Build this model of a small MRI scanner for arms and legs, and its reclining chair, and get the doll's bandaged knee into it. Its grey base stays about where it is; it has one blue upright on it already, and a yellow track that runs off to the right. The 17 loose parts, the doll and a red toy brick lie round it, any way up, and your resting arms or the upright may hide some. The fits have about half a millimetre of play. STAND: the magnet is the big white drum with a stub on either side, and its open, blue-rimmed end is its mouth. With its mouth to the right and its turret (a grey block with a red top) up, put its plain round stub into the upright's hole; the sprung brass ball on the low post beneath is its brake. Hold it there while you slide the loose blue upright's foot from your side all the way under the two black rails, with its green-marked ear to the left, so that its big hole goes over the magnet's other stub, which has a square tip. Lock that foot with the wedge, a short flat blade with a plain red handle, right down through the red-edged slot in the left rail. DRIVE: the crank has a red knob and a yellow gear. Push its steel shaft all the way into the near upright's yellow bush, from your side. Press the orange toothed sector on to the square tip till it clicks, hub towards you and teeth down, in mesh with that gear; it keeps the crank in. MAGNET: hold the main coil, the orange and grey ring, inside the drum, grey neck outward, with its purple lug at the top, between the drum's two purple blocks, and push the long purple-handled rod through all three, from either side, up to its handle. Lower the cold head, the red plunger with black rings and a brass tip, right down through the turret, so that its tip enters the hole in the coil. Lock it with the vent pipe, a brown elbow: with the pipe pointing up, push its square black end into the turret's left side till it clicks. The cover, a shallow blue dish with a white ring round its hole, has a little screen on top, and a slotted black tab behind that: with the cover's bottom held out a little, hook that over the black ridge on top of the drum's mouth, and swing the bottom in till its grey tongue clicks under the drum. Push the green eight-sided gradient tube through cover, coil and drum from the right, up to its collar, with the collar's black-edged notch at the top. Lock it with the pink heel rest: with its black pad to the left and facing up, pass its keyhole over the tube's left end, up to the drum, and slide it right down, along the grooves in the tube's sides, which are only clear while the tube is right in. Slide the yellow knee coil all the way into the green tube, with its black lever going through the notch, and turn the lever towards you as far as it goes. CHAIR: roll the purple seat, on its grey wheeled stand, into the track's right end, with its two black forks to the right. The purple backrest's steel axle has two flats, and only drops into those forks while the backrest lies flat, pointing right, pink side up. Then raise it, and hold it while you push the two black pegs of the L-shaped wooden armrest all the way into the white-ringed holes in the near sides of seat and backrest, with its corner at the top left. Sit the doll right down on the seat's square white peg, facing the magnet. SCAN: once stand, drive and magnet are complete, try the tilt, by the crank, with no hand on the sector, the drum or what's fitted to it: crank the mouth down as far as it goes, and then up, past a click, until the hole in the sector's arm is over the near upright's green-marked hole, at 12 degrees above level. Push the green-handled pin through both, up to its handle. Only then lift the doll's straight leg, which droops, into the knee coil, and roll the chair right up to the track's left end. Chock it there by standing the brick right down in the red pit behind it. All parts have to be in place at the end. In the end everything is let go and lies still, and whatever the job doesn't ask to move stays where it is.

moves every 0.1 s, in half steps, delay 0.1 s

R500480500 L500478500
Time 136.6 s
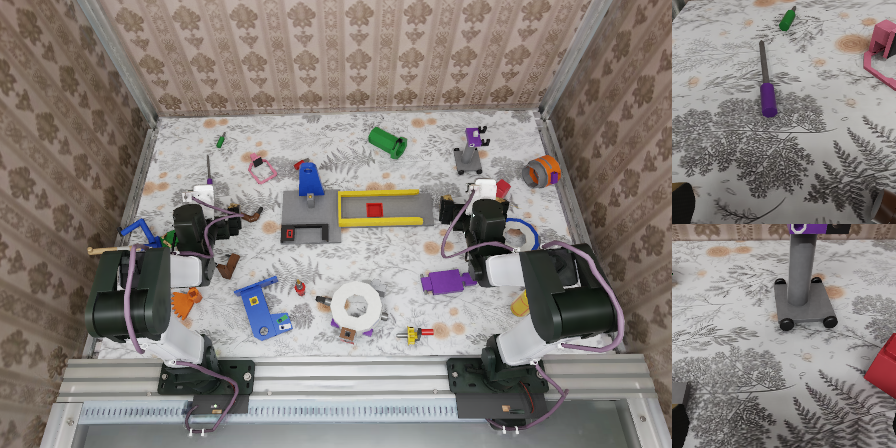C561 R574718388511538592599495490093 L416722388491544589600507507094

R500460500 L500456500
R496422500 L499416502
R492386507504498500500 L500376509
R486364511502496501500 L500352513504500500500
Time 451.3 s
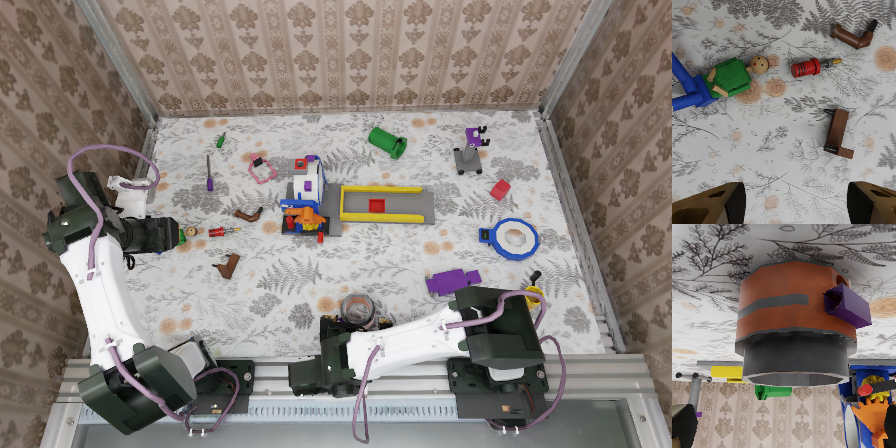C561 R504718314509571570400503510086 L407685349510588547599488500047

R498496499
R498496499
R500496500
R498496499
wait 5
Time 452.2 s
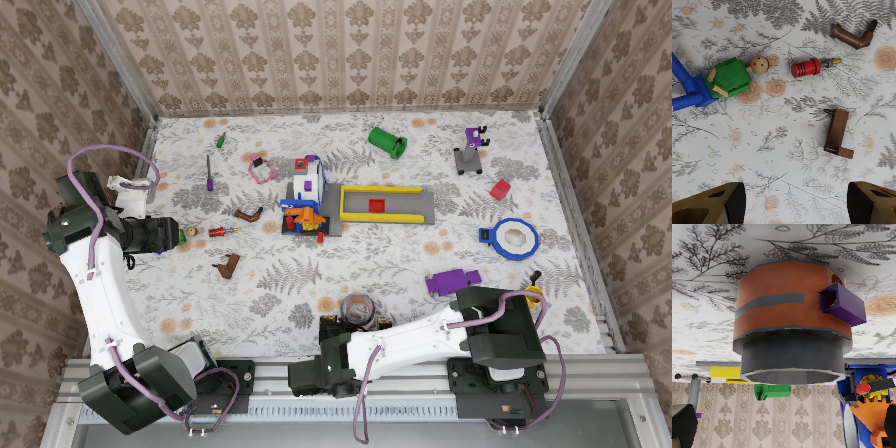C561 R503717314508571570400502509086 L407685349510588547599488500047

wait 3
R503500504500508504500
R504498506498516510500
R504498506497528516500
R506498507494538522500
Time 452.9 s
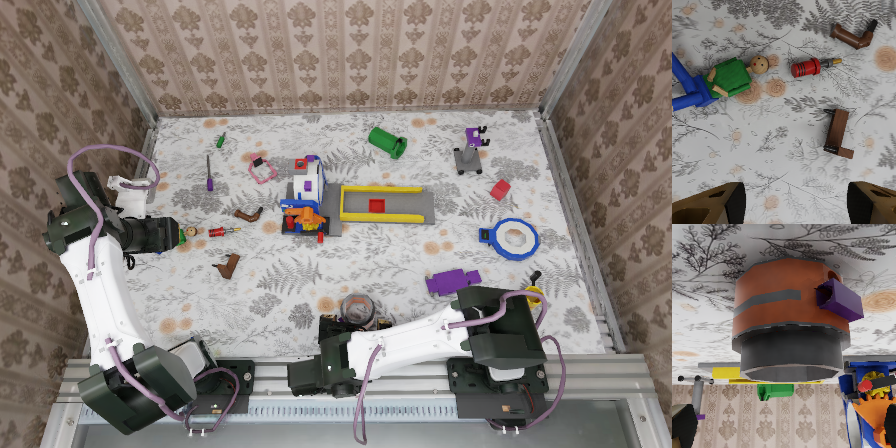C561 R503716313508571570401498514086 L407685349510588547599488500047

R507500508492544525500
R513506510491550524500
R514510509491552524500
R512510508490552526500
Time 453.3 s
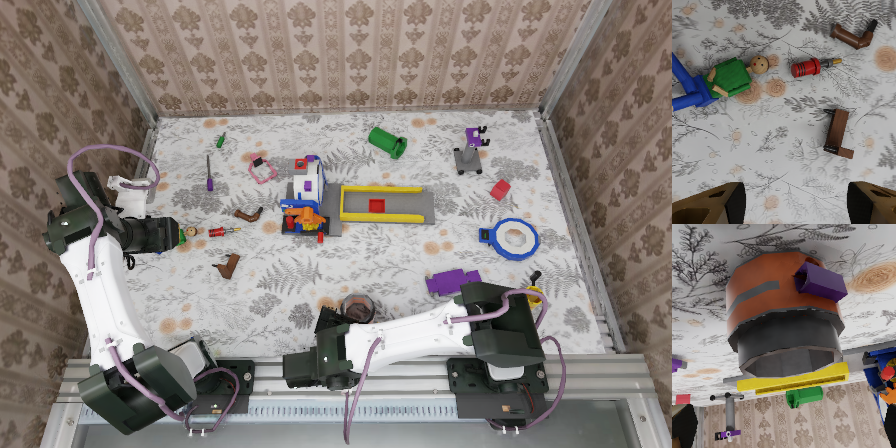C561 R503714314511575565406486531086 L407685349510588547599488500047

R513512506490552526500
R513512506491552524500
R511510505490552526500
R506508505490552526500
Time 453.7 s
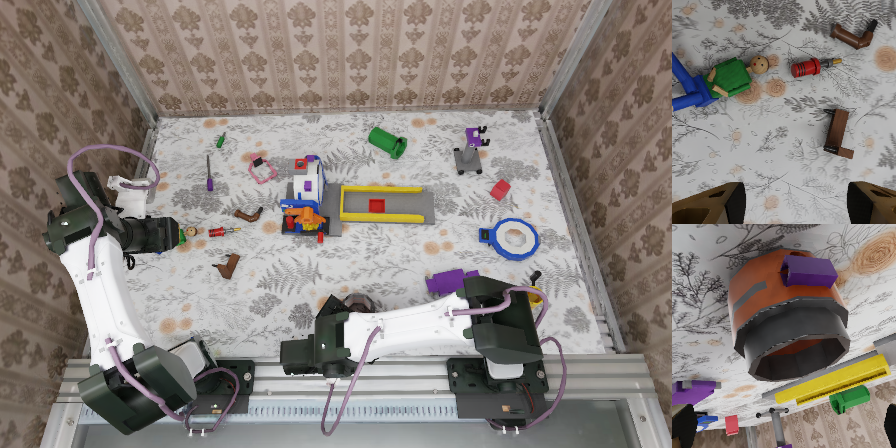C561 R504714315515579559419475553086 L407685349510588547599488500047

R506508505489552528500
R506506505489552528500
R506506505488552530505
R505502504490552531500
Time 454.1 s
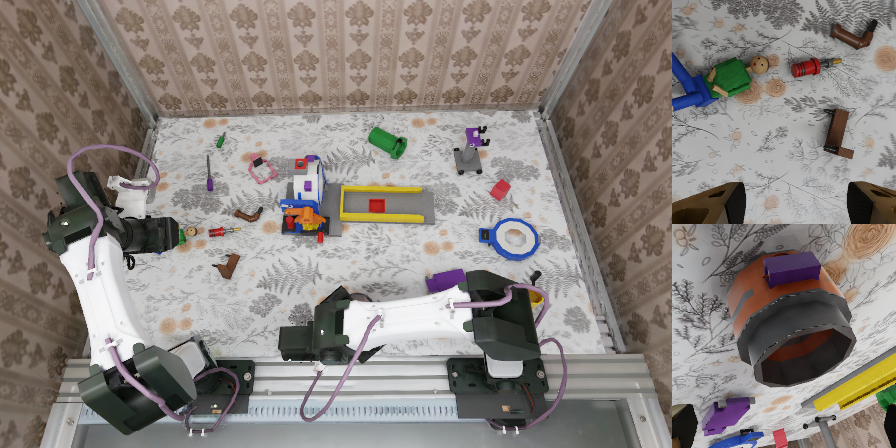C561 R505715316517584552438469572087 L407685349510588547599488500047

R501500503491554533500
R499500502491554533500
R498500504491554533500
R497500505490552535500
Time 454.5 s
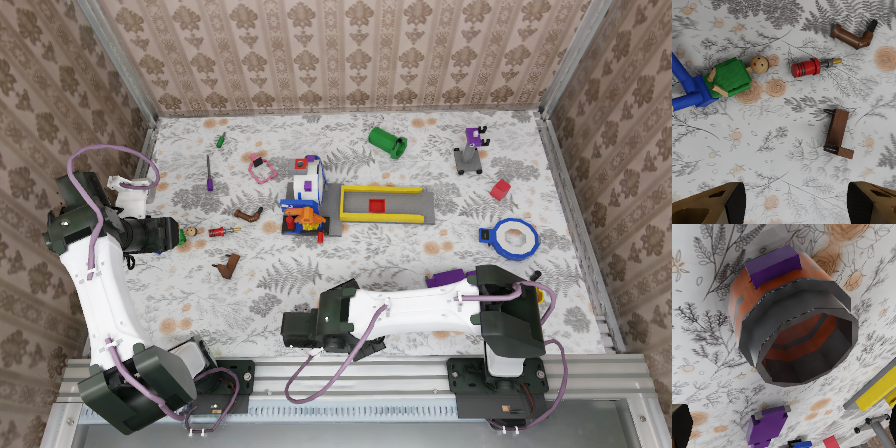C561 R506714316517588544461465585090 L407685349510588547599488500047

R496500505490552535500
R493502506490552535500
R491508505490552535500
R491512505489554537500
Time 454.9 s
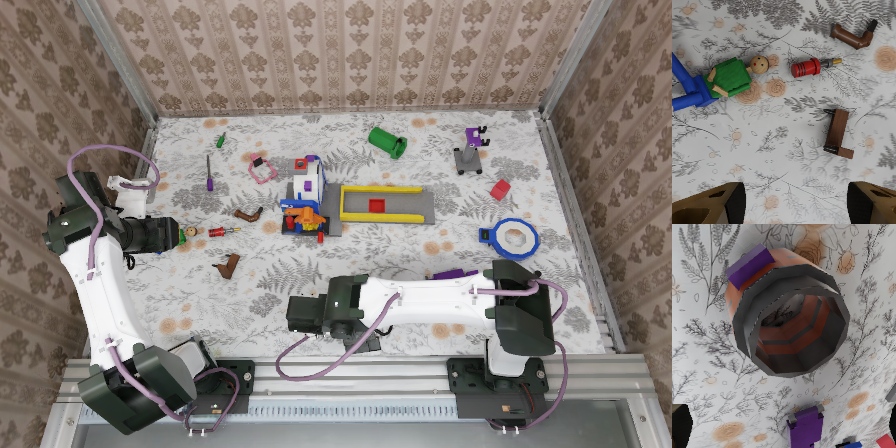C561 R507712317514592537488464593090 L407685349510588547599488500047

R491512505489554537500
R493514506489552537500
R491516505490552535500
R488516506490552535500
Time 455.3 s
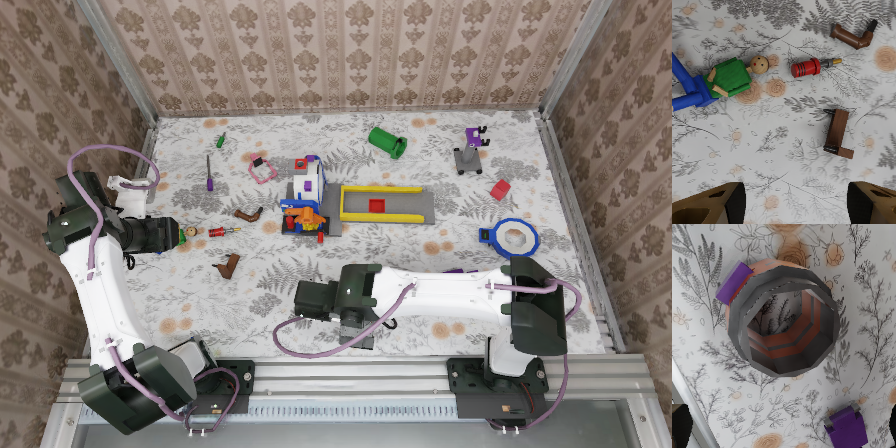C561 R507711317508595531516468593090 L407685349510588547599488500047

R487516505490552535500
R486514507489552537500
R486514507491554538500
R485512508491554538500
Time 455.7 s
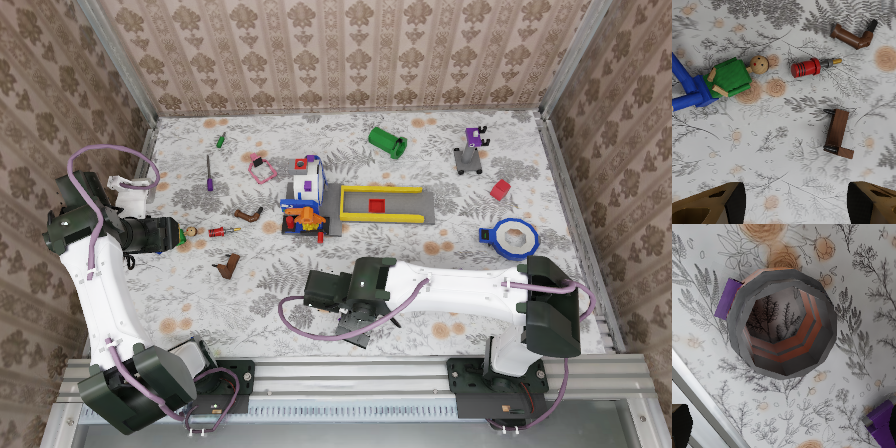C561 R508711317501597526542476587090 L407685349510588547599488500047

R482512509491552538500
R482512509491550538500
R482512509491546533500
R480512510492540531500
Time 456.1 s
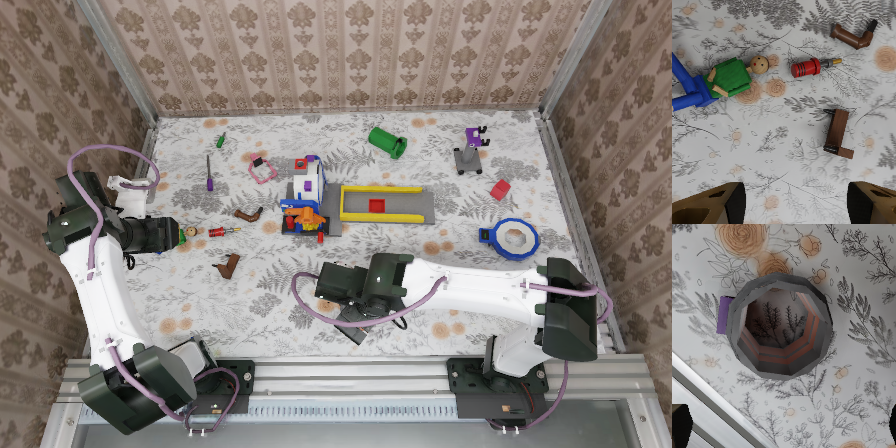C561 R509710318493597523566487574090 L407685349510588547599488500047

R480512510495528524500
R482514509497518516500
R483514508498512513500
R483514508499508511500
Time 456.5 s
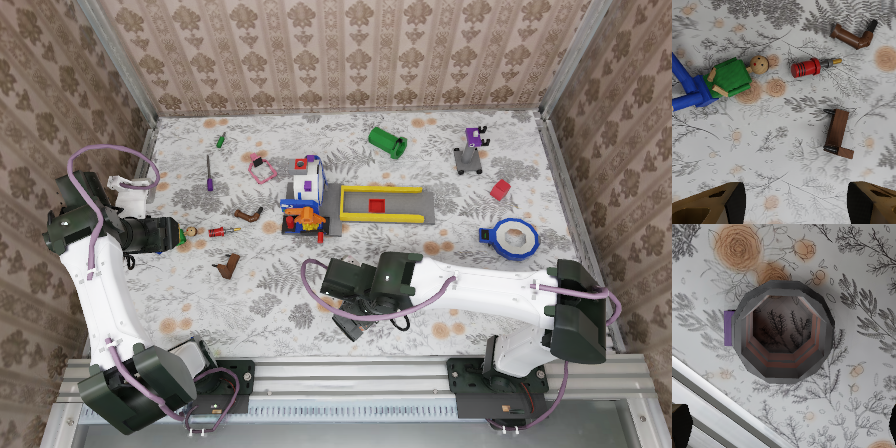C561 R509710318489597523574493567090 L407685349510588547599488500047

R483514508499506511500
R485514508500504509500
R485510508498504508500
R488504507501502507500
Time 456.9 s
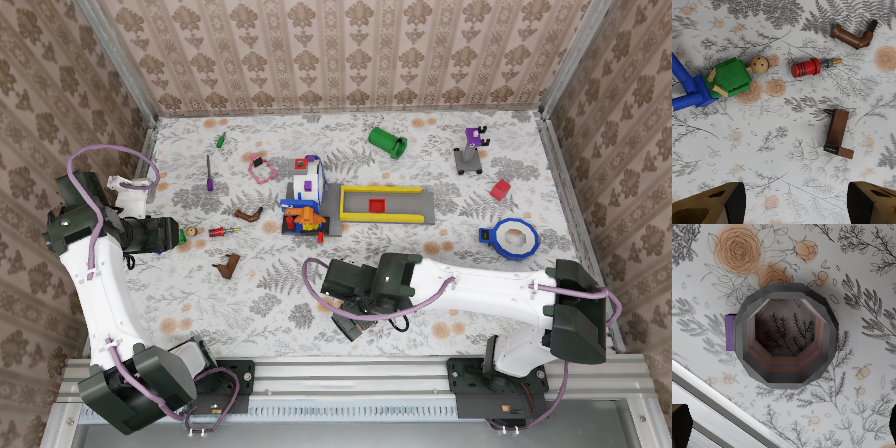C561 R508711318488597522576494565090 L407685349510588547599488500047

R489502504
R496504500
hold
hold
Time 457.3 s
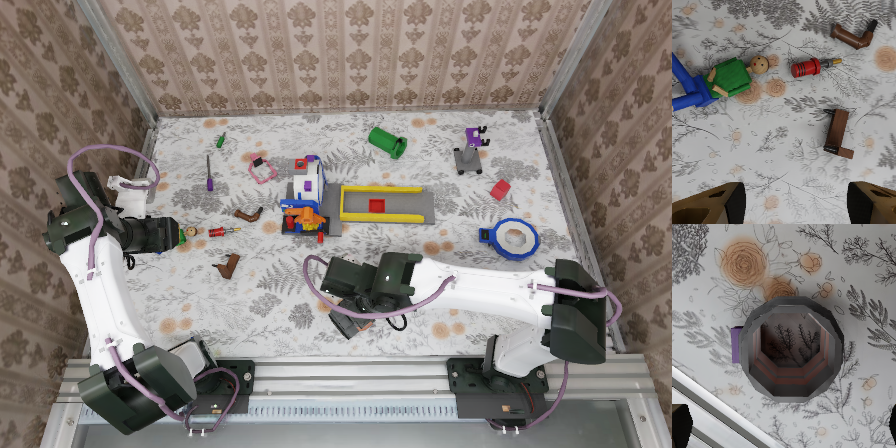C561 R506712319485596523576497564090 L407685349510588547599488500047

hold
hold
R499516506
R496532514
R491544518
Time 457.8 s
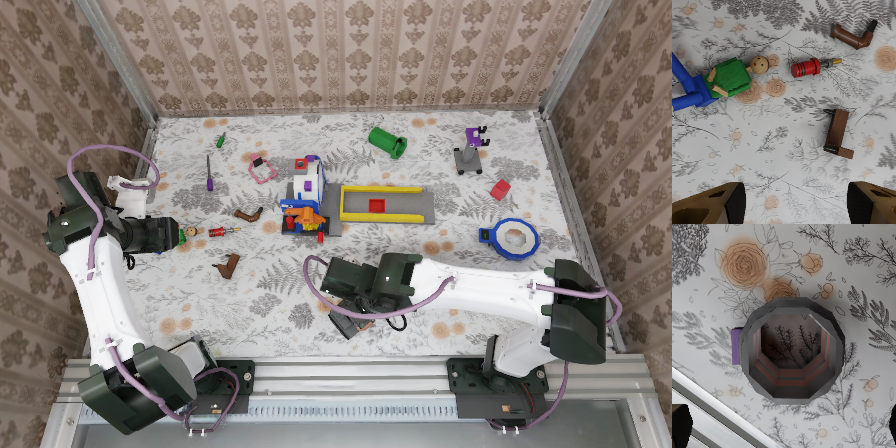C561 R507713319485596523577497564090 L407685349510588547599488500047

R489548519501500498500
R487540514
R488536512
R490532513
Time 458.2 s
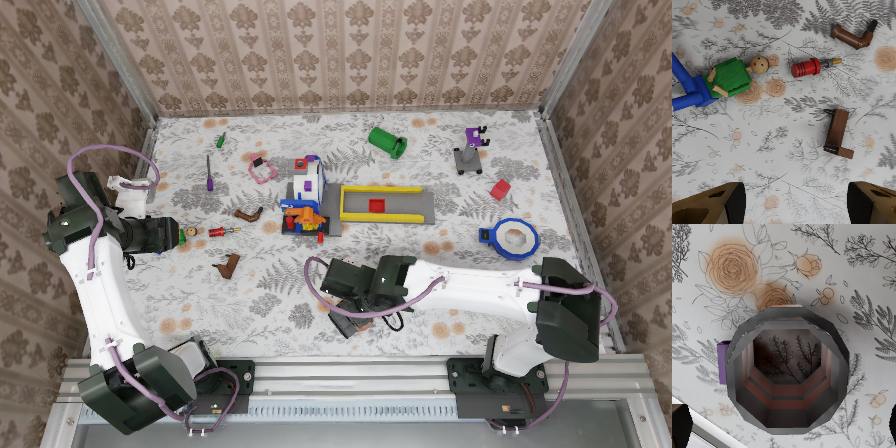C561 R506718321485596523578497563090 L407685349510588547599488500047

R492534512
R493534510
R494524508
R494524508
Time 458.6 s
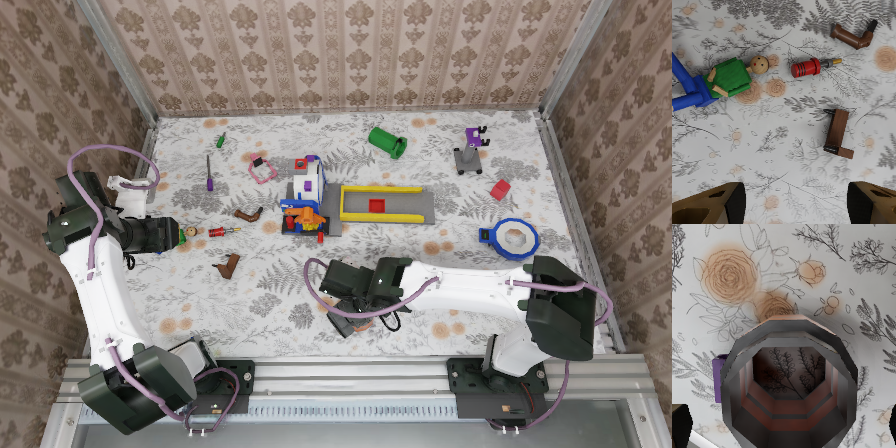C561 R505721322484596524578497563090 L407685349510588547599488500047

R497526507
R498530508498496495500
R499528506498496495500
R499522506498496495500
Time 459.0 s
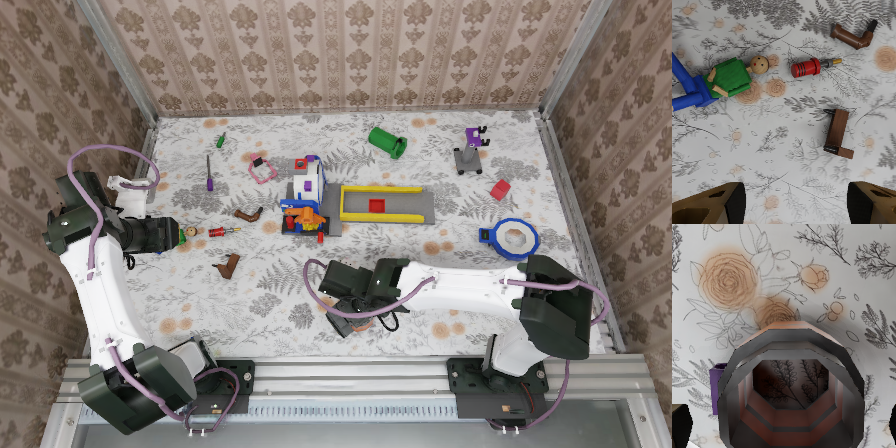C561 R504723322484596524578497563090 L407685349510588547599488500047

R498516504
R501516503500496496500
R501514503500496496500
R501514503500496496500
